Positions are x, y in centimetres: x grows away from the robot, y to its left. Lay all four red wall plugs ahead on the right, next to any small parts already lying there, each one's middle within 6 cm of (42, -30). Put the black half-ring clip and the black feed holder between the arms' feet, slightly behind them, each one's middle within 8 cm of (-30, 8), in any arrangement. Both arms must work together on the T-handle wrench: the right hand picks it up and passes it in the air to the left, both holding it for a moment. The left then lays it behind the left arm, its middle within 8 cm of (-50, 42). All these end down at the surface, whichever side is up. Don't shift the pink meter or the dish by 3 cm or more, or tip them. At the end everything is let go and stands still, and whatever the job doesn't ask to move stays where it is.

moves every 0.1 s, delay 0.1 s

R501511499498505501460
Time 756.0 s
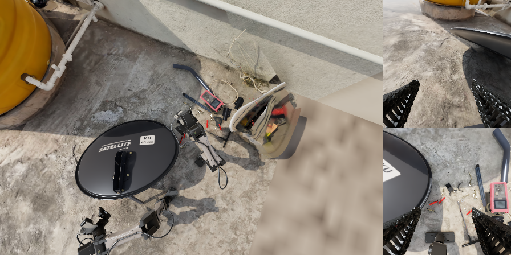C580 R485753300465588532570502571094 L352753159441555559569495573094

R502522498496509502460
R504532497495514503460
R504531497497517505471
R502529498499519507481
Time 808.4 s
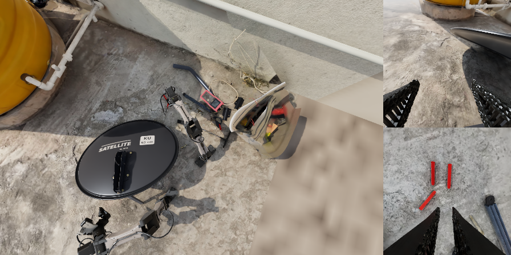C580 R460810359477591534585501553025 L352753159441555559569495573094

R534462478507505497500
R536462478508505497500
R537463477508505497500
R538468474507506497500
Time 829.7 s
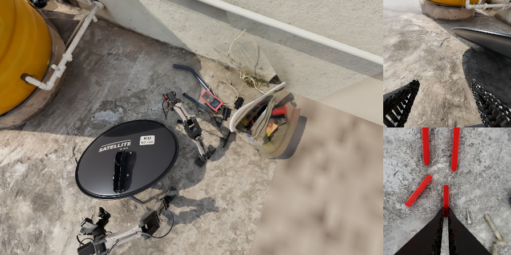C580 R462825354482595527584501553010 L352753159441555559569495573094

R492499507503500503491
R492499507503500503491
R492499507503500503491
R492499507503500503491
R492499507503500503491
R493500506502500503491
R495500503
R497500502
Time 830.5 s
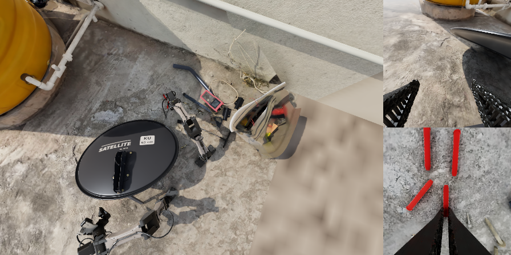C580 R461825355480594529585501553010 L352753159441555559569495573094

R498500500
hold
hold
R499500500500500500517
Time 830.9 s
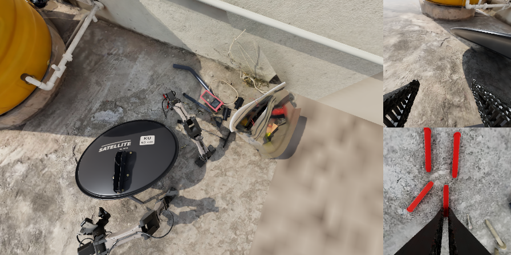C580 R460825356480593529585502553010 L352753159441555559569495573094

R499500500500500500517
R499500499499500500513
R500500500500500500500
R500500500500500500500
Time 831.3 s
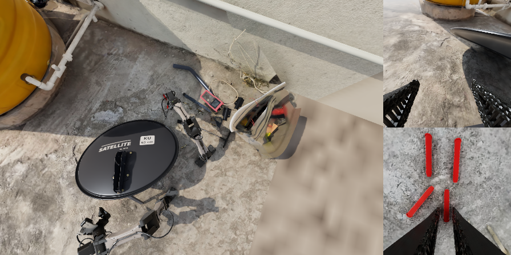C580 R459825357478592531584502554025 L352753159441555559569495573094

hold
R503500496
R505500494497500498500
R506500493497500498500
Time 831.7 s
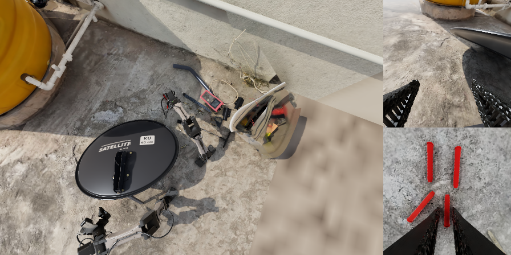C580 R457825359476591534584502554025 L352753159441555559569495573094

R504500495498500498500
R502500497499500499500
R501500499
R501500498
R502500497
R503500497
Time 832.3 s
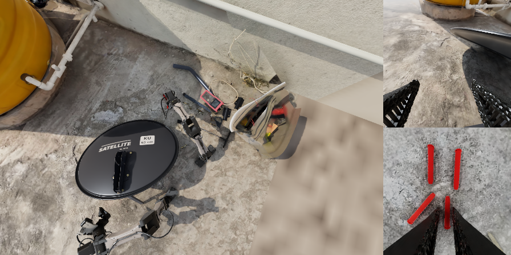C580 R457825360476591534584502554025 L352753159441555559569495573094

R504500496
R504500496
R504500496
R504500496
R504500496
R503500496
R504500496
R503500496
R504500496
R504500496
R504500496
R504489496
R504478496
R507466492
R511456488499499499500
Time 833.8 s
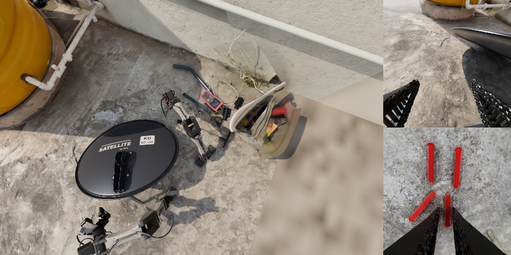C580 R457824359477592532584502554025 L352753159441555559569495573094

R519453479498498498500
R524444475499497498500
R529445471500496499500
R534457464498495498500
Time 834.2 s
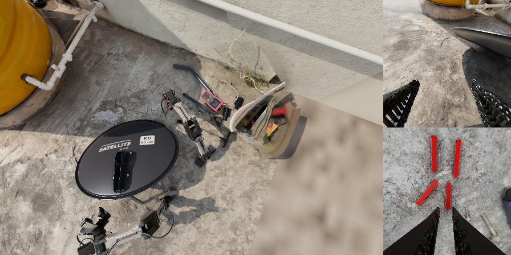C580 R460818353479594528584502555025 L352753159441555559569495573094

R539471462496495496500
R539480462495495496500
R538484463496495496500
R537483462497495497500
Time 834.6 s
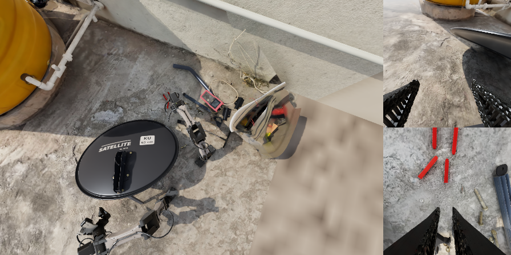C580 R470813343482596522582502557025 L352753159441555559569495573094

R536480463498495498500
R536480464498495498500
R535481464498495498500
R533484465497495498500
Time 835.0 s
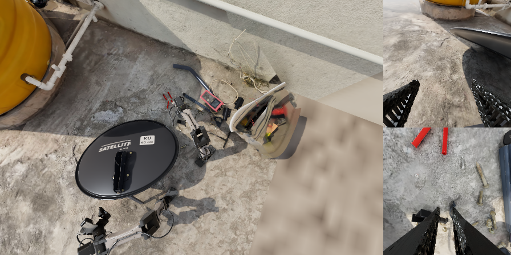C580 R480812332485598516580502560025 L352753159441555559569495573094

R525486472498496498500
R516494484499496499500
R509501493500497500500
R507505497
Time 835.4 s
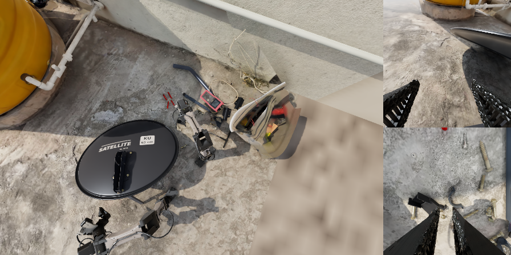C580 R486812325487599512578502562025 L352753159441555559569495573094

R505506501
R504506502
R503506504
R503506504
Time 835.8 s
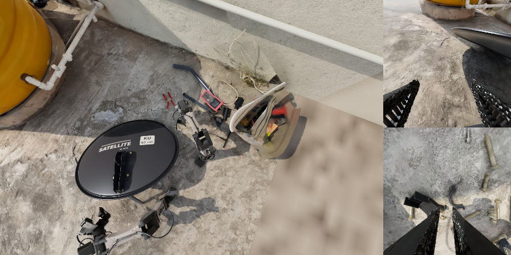C580 R486815325488599511578503563025 L352753159441555559569495573094

R503506504
R503506504
R503506504
R503503503
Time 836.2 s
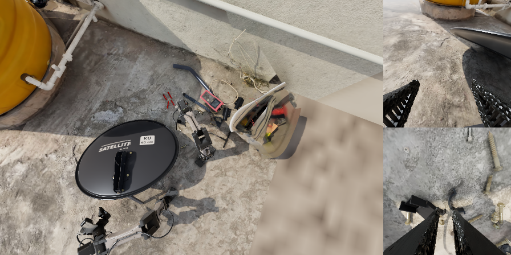C580 R486818326488599511578503563025 L352753159441555559569495573094

R504500502
R504498501
R504498500
R505498500
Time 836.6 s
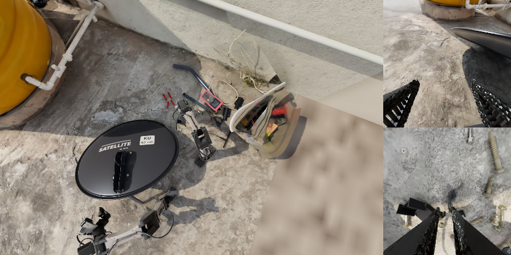C580 R485819327488599511578503563025 L352753159441555559569495573094

R505498500
R505498500
R505498499
R505498499
R504497500
R502496500
R502495501
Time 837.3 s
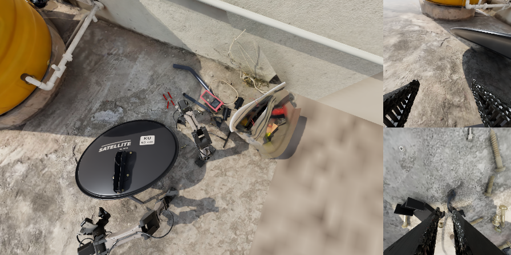C580 R486819326488599511578503563025 L352753159441555559569495573094

R502496500
R503502501
R504507501
R505510501
R505509502
R503508502
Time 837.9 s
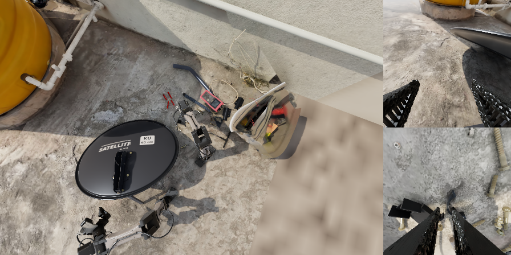C580 R487822326488599511578503563025 L352753159441555559569495573094

R502506502
R502507501
R502505501
R502505501
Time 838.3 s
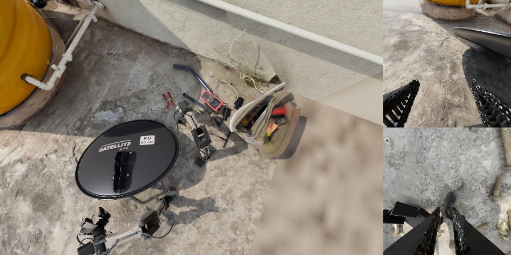C580 R487824327488599511578503563025 L352753159441555559569495573094

R502505501
R502504501
R502502500
R502502500
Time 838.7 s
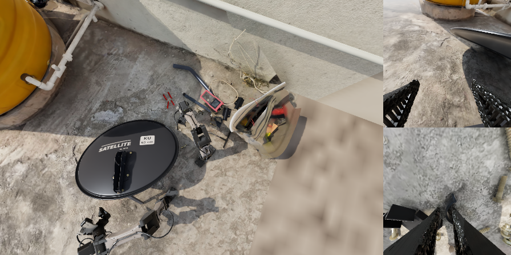C580 R487826327487599511578503563025 L352753159441555559569495573094

R502502500
R502502500
R502502500
R502502500
R502502500
R502502500
R502502500
R502502500
R502502500
R502502500
R502502500501499500474
R502502500501499500474
R502502499500499500492
R505499498500500499493
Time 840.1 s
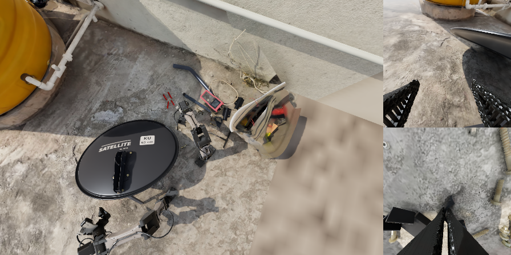C580 R486826328486598513578502563007 L352753159441555559569495573094

R505499497499500499493
R504499496499499499493
R504499496
R504499497
R504499497
R504499497
R504499497
R503499497
R504499497
R503499497
R503499497
R503499497
R503499497
R503499497
R503499497
R503488497
R503477497
R500462488500499501493
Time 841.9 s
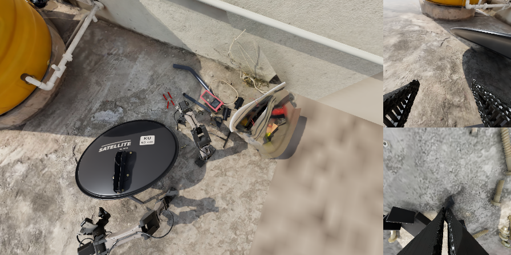C580 R486825328487598513577502564007 L352753159441555559569495573094

R495446481502499503493
R487433471505497507493
R482429460506496510493
R481433448504495511493
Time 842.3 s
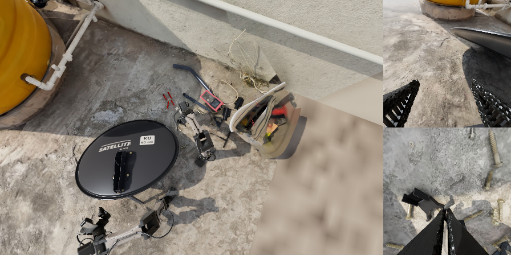C580 R486813322484598514575502566007 L352753159441555559569495573094

R486440441501495511493
R491445438498496511493
R494446438498496511493
R496447436497496512493
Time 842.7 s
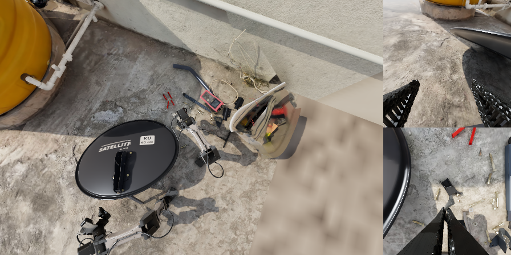C580 R481793306472594518569506572007 L352753159441555559569495573094

R497447435497495512493
R497447435498494513493
R497445436499494514493
R499444437499494515493
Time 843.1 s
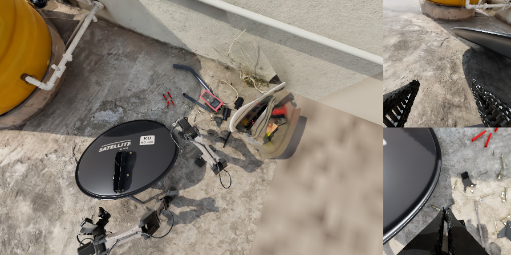C580 R481779287462591514561513578007 L352753159441555559569495573094

R501445437499494515493
R503454443498494514493
R505461449498495514493
R506467455497496513493
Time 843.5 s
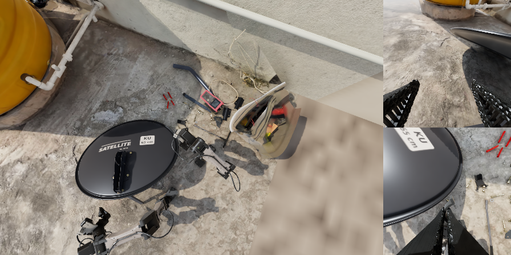C580 R481765269449585511550519585007 L352753159441555559569495573094

R506468456497495513493
R507468456497495514493
R508469458497495515493
R510475459496495513493
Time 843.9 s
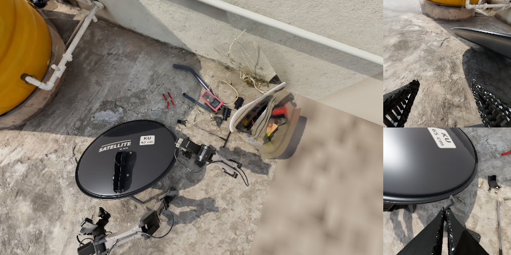C580 R482759253440580502537526589007 L352753159441555559569495573094

R510479461495496510493
R509483464494497508493
R507490468495499505493
R505496472495503503493
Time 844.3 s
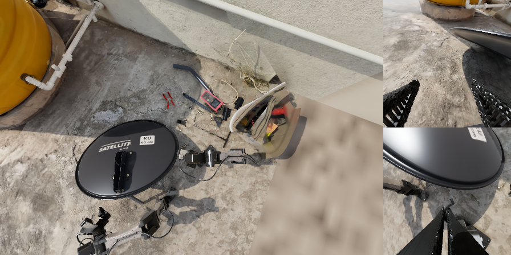C580 R486756236438577485517531593007 L352753159441555559569495573094

R502501474496504501493
R499509478497507499493
R496515477499507497493
R494518475500506496493
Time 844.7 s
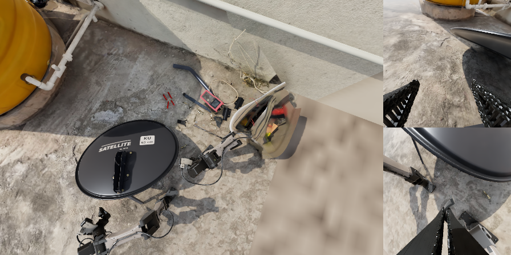C580 R490759223444580477508532594007 L352753159441555559569495573094

R494517473500505497493
R494516471500504498493
R495515468499503499493
R495515465498503500493
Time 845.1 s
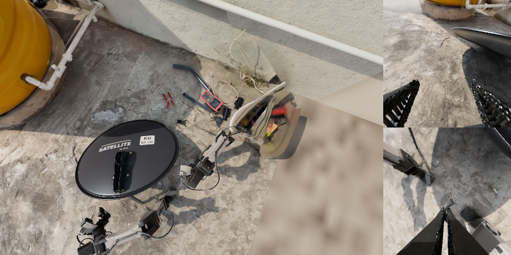C580 R493769215454587481507525597007 L352753159441555559569495573094

R496516464498503500493
R497517463498502500493
R499517463498502500493
R500518462497502500493
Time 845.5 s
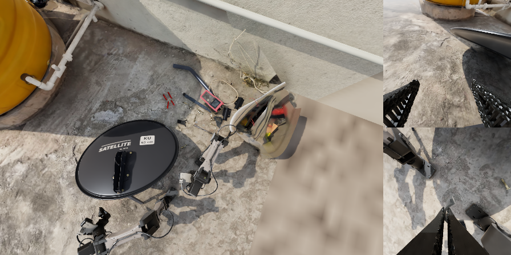C580 R495778204462591484505519598007 L352753159441555559569495573094

R502518462497501499493
R504518462497501499493
R506520461498501498493
R509522460498501497493
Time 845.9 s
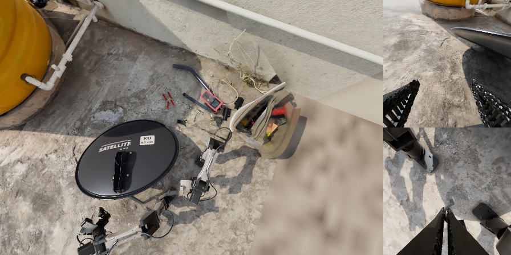C580 R497787195467594488502514599007 L352753159441555559569495573094

R511523461498501497493
R513522461498501497493
R514522462498501496493
R515523462499501496493
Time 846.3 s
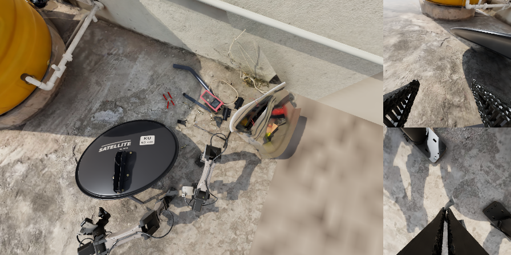C580 R502796185473596492499508600007 L352753159441555559569495573094

R517521461498501497493
R519519460498500497493
R520517459497501498493
R520517459497501498493
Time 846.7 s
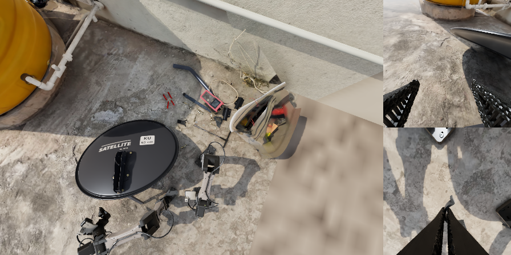C580 R508807177478598498496501600007 L352753159441555559569495573094

R520517461498501498493
R514509469497502499493
R511509475496503500493
R509509480496503500493
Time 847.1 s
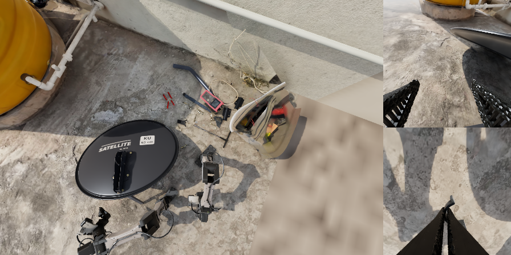C580 R514815169481598501494498600007 L352753159441555559569495573094

R509511481497502500493
R508511482497502500493
R505509484496502501493
R503506486495502501493
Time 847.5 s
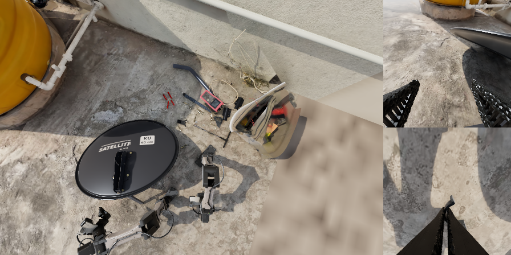C580 R516819167482598502494497600007 L352753159441555559569495573094

R502506489496502501493
R502508492497502501493
R502509495
R502509497
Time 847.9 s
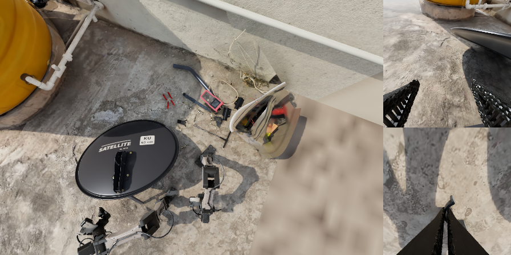C580 R516821165482598499494500600007 L352753159441555559569495573094

R502509496
R502506496
R502504496
R502502496
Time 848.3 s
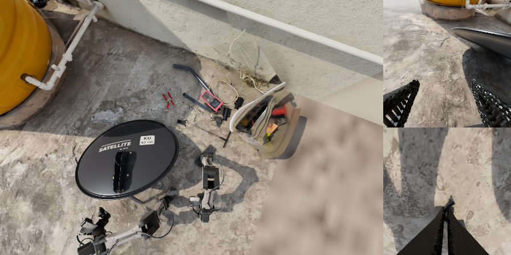C580 R516823165482598499494500600007 L352753159441555559569495573094

R502502497
R502502498
R502502498
R502501498
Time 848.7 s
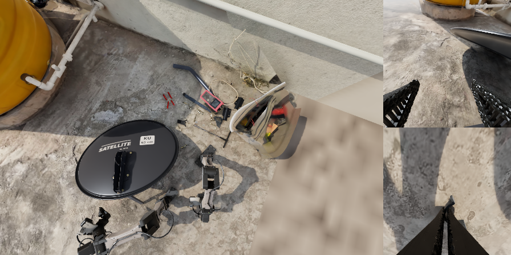C580 R516824164482598499494500600007 L352753159441555559569495573094

R502501498
R502501498
R502501498
R502501498
R502501498
R502501498
R501501498
hold
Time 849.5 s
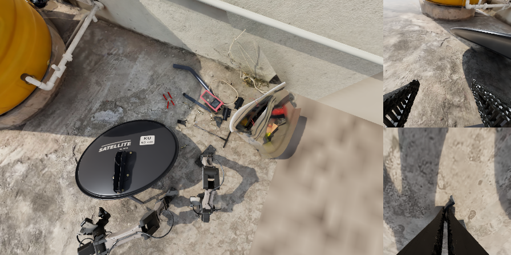C580 R516824164482598499495500600007 L352753159441555559569495573094

hold
hold
hold
hold
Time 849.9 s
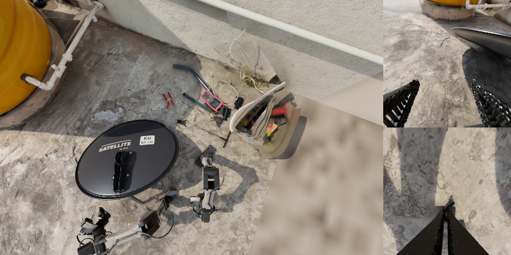C580 R517824164481598499496500600007 L352753159441555559569495573094

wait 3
R499499499500500501519
R499499499500500501519
R499499499500500501515
R498498499
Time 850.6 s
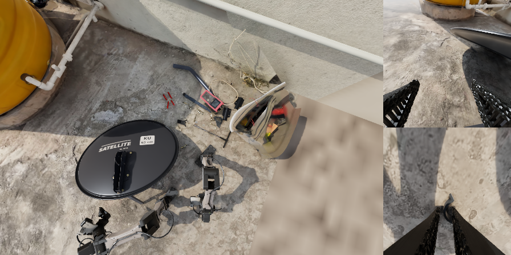C580 R517824164481598499496500600025 L352753159441555559569495573094

R498498499
R498498499
R498487499
R498476499
R492460506498500502500
R486448515497500502500
R477437529494499504527
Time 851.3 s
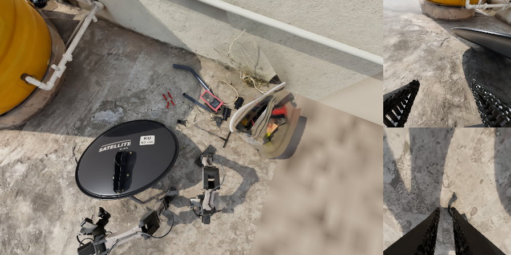C580 R517820163481598497496502600025 L352753159441555559569495573094

R469430535492498506526
R466431542492497509513
R468437548495496510500
R471443553497496511500
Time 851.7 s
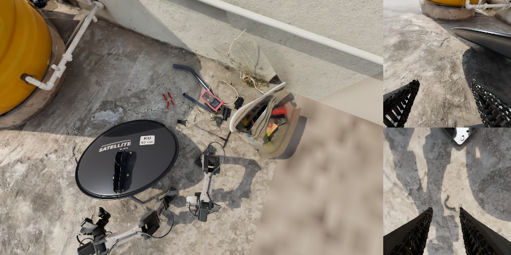C580 R508798169475595483497516599051 L352753159441555559569495573094

R473445554498496512500
R474444554498496513500
R475443553498496513500
R474441553498497514500
